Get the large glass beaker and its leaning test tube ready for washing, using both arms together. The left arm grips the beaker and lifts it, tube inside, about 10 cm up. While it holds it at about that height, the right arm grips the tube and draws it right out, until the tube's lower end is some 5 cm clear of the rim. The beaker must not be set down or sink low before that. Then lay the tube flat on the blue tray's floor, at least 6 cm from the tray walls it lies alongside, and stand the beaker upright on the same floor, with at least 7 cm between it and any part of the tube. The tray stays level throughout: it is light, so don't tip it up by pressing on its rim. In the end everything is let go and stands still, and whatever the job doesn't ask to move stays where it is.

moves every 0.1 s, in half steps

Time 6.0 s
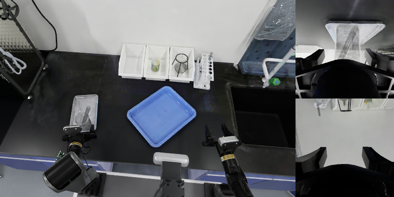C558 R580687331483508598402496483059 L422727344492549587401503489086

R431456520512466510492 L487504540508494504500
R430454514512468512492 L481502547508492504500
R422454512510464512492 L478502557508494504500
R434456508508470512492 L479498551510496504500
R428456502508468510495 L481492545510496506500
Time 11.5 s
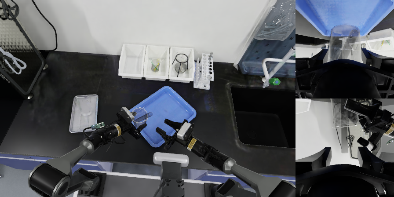C558 R520683329420509559440488421045 L498706345568546557435502576069

R500464498508500508500 L520462513508506492500
R500464498508500508500 L520462513508508492500
R500464498508500508500 L516462514508506492500
R500464498508500508500 L508462514506500492500
R500468498506500506500 L503464518506496492500
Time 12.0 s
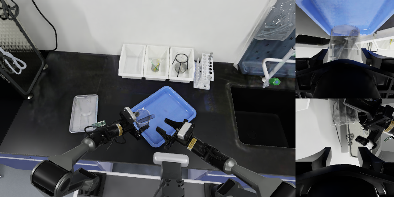C558 R520681329420507559440489421045 L501706344573545552441501581069

R502478498504500504500 L501464520506494492500
R502488500 L499462520506494492500
L499462520506492492500
L499462520506492492500
L499462520506492492500
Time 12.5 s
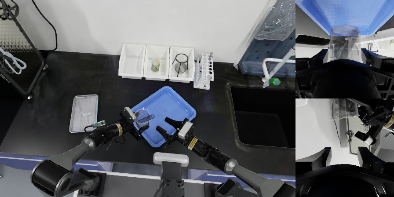C558 R520679329420505559440489420045 L501706344573545551442501581069

L499462522506492492500
L499462520506492492500
L499462520508492492500
L499462520508492492500
L499462520506492492500
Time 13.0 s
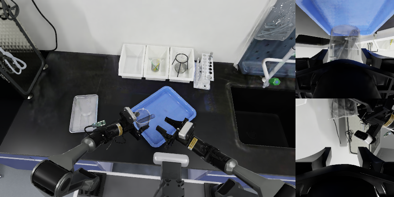C558 R520678329419505559441489420045 L501706344573545552442501581069

L497464522506492492500
L497464522506492492500
L499462520506492492500
L499462518506492492500
L499462520506492492500
L499464520506492492500
L499464520506492492500
L499464520506492492500
L499464520506492492500
L497464520506492492500
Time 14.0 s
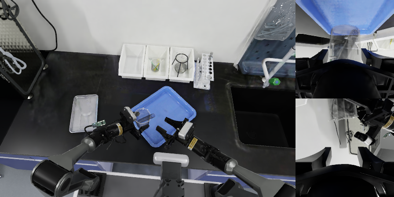C558 R520679329420505559441489420045 L501705345573544552441502581069

L497468518506492494500
L498476512504494496500
L496480510504496498500
L498480508504496496500
L498482508504496496500
